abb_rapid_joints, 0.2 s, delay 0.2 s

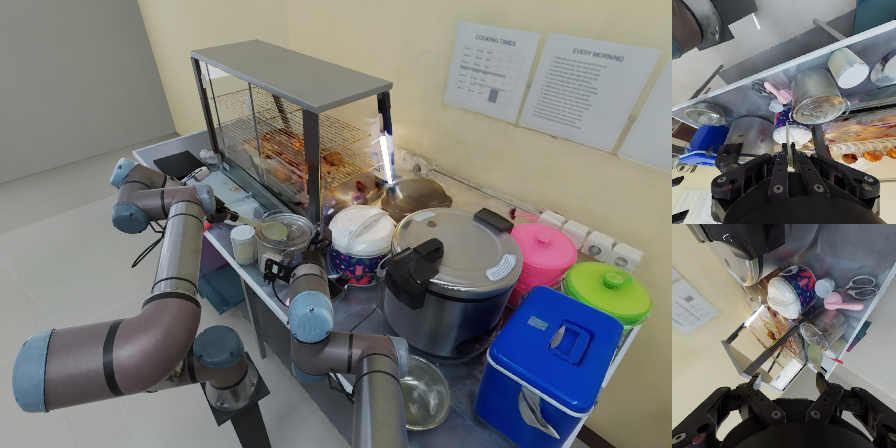R joints 139 -91 115 -188 -78 -49, 268 288 470, 46 85 -26, -69 16 -70, 88. L joints 157 -120 117 -97 -139 78, 183 566 410, 74 -20 -64, 26 97 0, 8. Camera -53 -297 1062, 45 64 -63, 82 -58 0
T_ROB_R: MoveAbsJ [139.1,-91.0,115.2,-188.4,-78.5,-49.2], vmax, fine, tool0;
T_ROB_R: g_MoveTo 87.6;
T_ROB_L: MoveAbsJ [156.7,-119.8,117.4,-97.4,-138.9,77.9], vmax, fine, tool0;
T_ROB_L: g_MoveTo 7.6;

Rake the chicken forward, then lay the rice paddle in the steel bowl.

T_ROB_R: MoveAbsJ [132.6,-115.2,132.7,-172.5,-80.5,-48.9], vmax, fine, tool0;
T_ROB_L: g_MoveTo 0.0;
